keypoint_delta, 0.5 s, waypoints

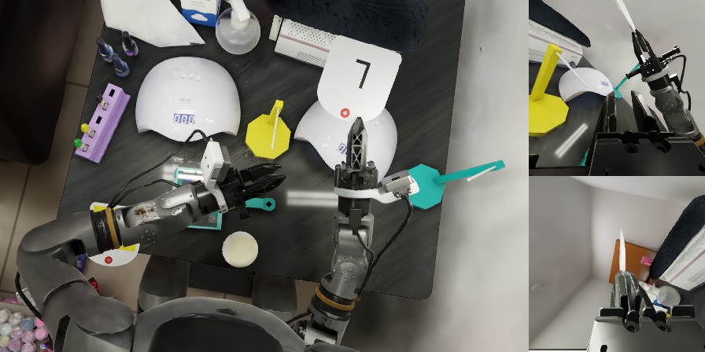R 207 620 159, -3 -32 95, 24 92 32, 3. L 98 706 98, 94 -4 35, 24 -64 -72, 20. Camera 859, 11 99 13, 99 -11 0

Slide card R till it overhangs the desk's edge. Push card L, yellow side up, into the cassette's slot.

R483496504508495498503487496 L504490500494481506494488512
